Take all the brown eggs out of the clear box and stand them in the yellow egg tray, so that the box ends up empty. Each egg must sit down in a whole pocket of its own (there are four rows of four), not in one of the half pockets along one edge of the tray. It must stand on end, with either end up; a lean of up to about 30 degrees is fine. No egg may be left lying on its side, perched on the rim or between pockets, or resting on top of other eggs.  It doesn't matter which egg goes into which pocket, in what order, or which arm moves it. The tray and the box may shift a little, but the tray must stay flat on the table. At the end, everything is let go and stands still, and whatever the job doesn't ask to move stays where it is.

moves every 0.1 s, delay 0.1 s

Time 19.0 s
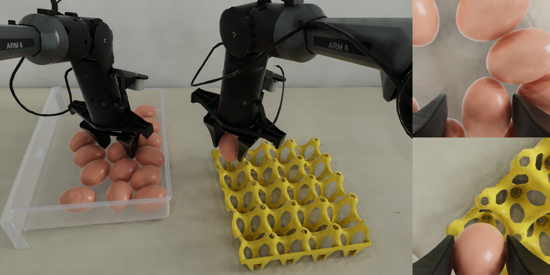C541 R507599352495599510581510442043 L455607361504600506591499458055

R501507502499500501510 L499507499499500501495
R501507501499500500505 L499505499499500501490
R501506501 L499503499500500501490
R501506501 L499503500500501501490
R501506501 L499502500500501500490
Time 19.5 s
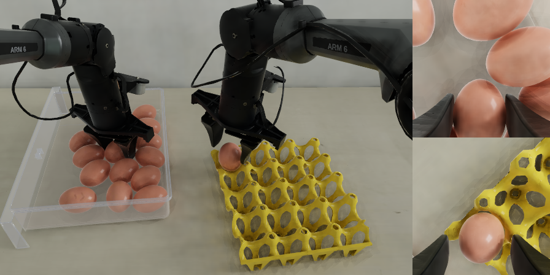C541 R508599352495599510581510442053 L455609361503600505591499458042

R501506501 L499502500500500500495
R501506501 L499502500500500500495
R501499501500500501500 L498496500501500500495
R500491501502500502500 L498490500502500500505
R499477500505499504500 L500472498502497498500
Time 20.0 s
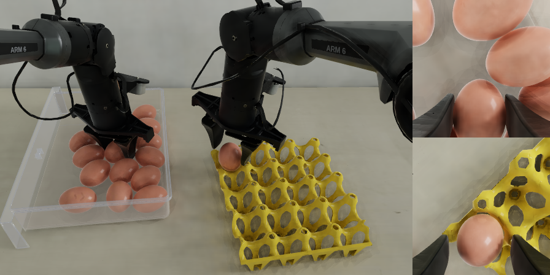C541 R508600352495599509581509442053 L455609361503600505591499458042

R498464498508498506500 L502454497503494496500
R494464494511494509500 L510449489501483491500
R490470489512491511500 L517451481497474486500
R486478484512487513507 L524467473490463480500
R483482480513484514507 L528480468484457477500
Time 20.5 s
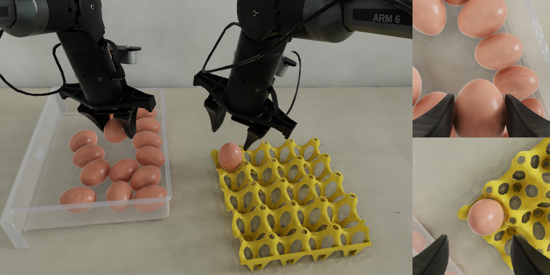C541 R507588349486597519583522449054 L459592358512599509596491475042

R480482478514483515500 L531488466478454476500
R479481478515483515500 L532490466474453476500
R480480479516483515500 L532489467472453476500
R480480478516483515500 L531488468472454476500
R481480478516483515500 L531487469474454476500
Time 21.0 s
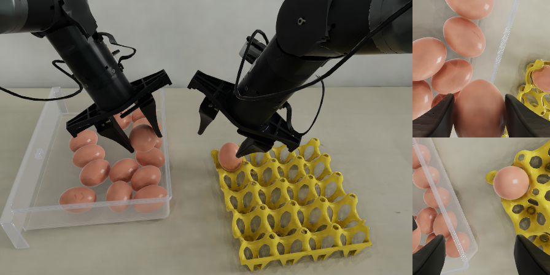C541 R502583340464589528585543471059 L471588347538593499587465536042

R481480478515483515500 L532487472476453476500
R484481481514485514500 L529487478480456479500
R487482483513487512500 L526488482482460481500
R492486490510492509500 L519490488488471486500
R496490496507496506500 L513493492492481490500
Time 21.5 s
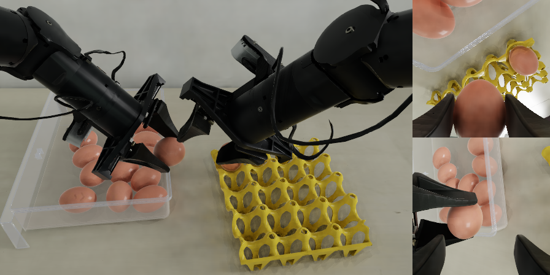C541 R495576330440574529578563501059 L483585334564577503536467587042

R500494500504499503500 L507495497496490495500
R502497502503501502500 L503496499498495498500
R503498502 L501496499499497499500
R503499502 L501497499
R503498503 L500498499
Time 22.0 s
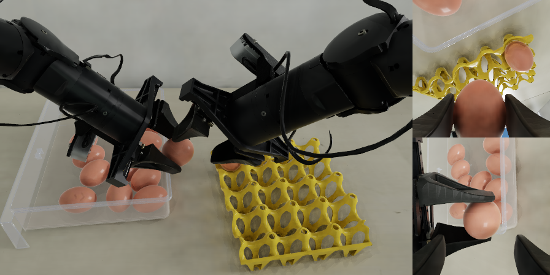C541 R493574328434569530574567509059 L486584333568573509519471594042

R503498503 L501498499
R503498503 L501498499
R503498503 L501498499
R503498503 L500498499
R503498503 L500498499
R502499502 L500498499
R502499501 L500498499
R502499501
R502499501
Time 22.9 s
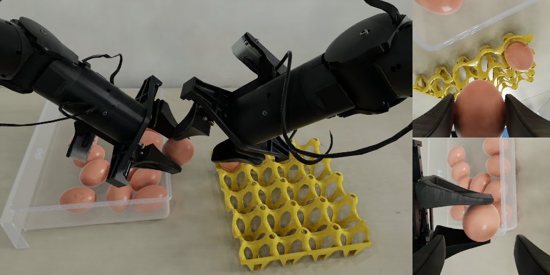C541 R493573329434569531574567509059 L486583332568572510518471594042

R502499501
R502499501
hold
hold
hold
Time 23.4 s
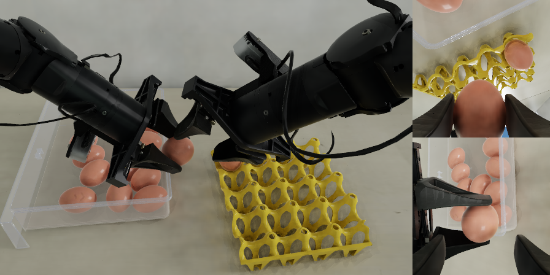C541 R493573329434568532574567508059 L486583332569572510517471594042

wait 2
R495505503
R490510506
R485515508
R480518510
R479517509
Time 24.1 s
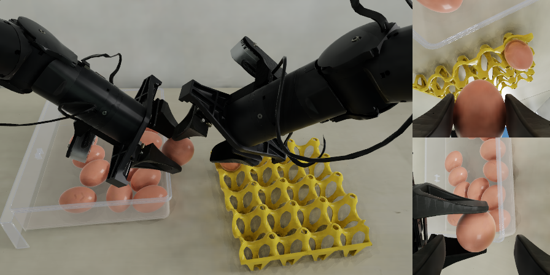C541 R492576331435568533574567507059 L486583332569572510517471594042

R480515509
R484511507
R487509505
R491505503500499500495
R493503502500499500495
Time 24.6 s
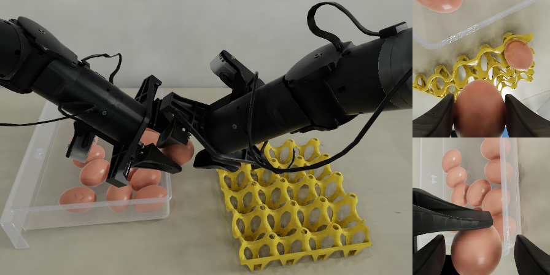C541 R487581333435568532574567507059 L486583332569572510517471594042

R495501501500499500490
R495501500500499500490
R495502500500499500490
R495502500500499500490
R496502500500499500490
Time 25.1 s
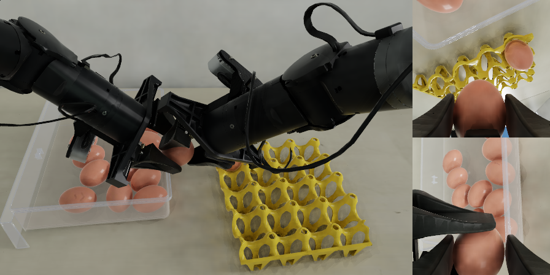C541 R486581333434568533574567508043 L486583332569572510517471594042

R497503500500499500490
R497503500500499500495
R497503500499499499495
R497503499499499499495 L500500500500500500514
R497503499499499500505 L500499500500500500514
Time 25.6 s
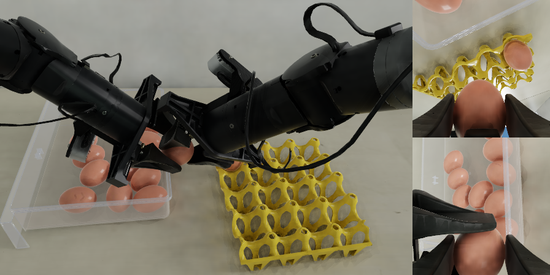C541 R486581334434568533574567508042 L486583332568572510517471594044

R500502498 L496498500500500500509
R504501497 L492497500
R513500495499500499500 L482496502501503501500
R522497493498500499500 L473495503501505502500
R523496495496504497500 L465498509506515507500
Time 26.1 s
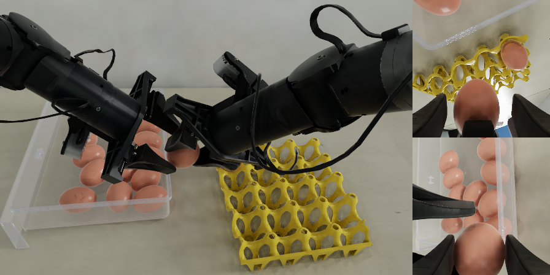C541 R489581333436569533574566507042 L483582333569572511516471594056

R520498496493506494500 L462499516511525512500
R515503497488510490500 L459504525519537519500
R513506500486513488500 L455511529523544524500
R511505503485515486500 L452514532528548528500
R511507503484516485500 L450515534531550531500
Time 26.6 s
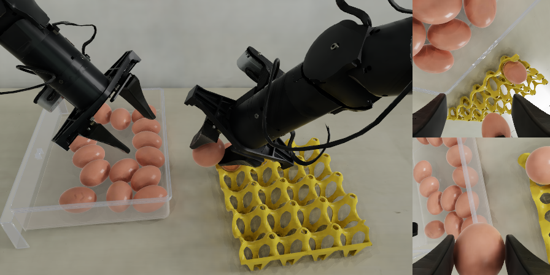C541 R498581334448579533581558489042 L468581343555583503558459571056

R512510502483516484500 L450514536530552532500
R514512502482517483500 L450513537528554533500
R515512502482517482500 L450513537523555533500
R515512502483517482500 L450512537519556533500
R515511501485516483500 L455511534514551530500
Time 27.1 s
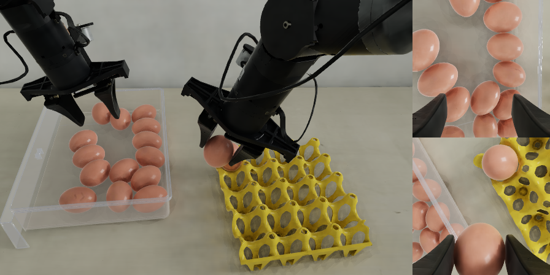C541 R502583335473594522584534459042 L450584358520597512598480495056

R513510500486514485500 L458510531511545527500
R510507500490510489500 L468508522507532519500
R507505499493507492500 L477506516506521513500
R505504499496503494500 L487504511504511507500
R503503499498502496500 L492503508503505504500
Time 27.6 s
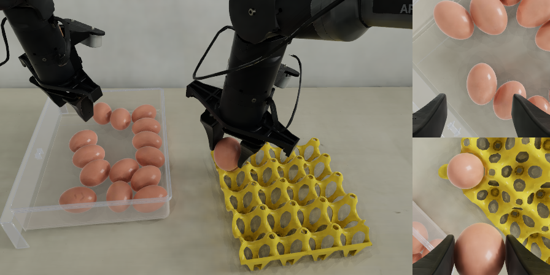C541 R506586336489599511580516443042 L438587366501598519584509447056

R502503499499500497500 L494504504501502502500
R502503499 L495504503
R501503499 L495504503
R501503499499500497500 L495504503
R502503499499500497500 L495504503
R502503499 L494504503
R501503499 L495504503
R502503499 L496503503
R501503499 L496503503
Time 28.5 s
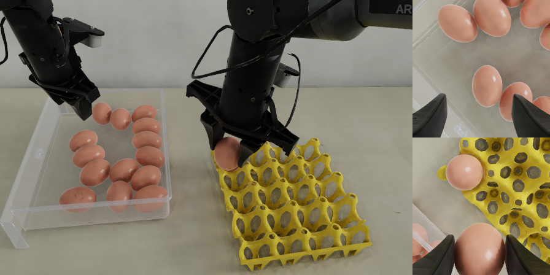C541 R506586336490599511580515442042 L437587367501598520583510445056

R501503499 L496503503
R502503499 L496502503
R501503499 L497502503
R501503499 L497502503
R501503499 L497502503
R502503499 L497502503
R501503499 L497502503
R501502500 L497502503
L497501502
L498500502
hold
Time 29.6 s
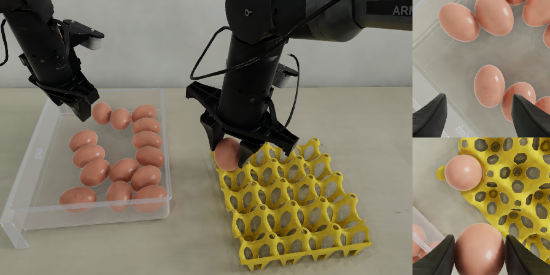C541 R506586336491599511581514443042 L436588367500598520583511445056

hold
hold
hold
hold
hold
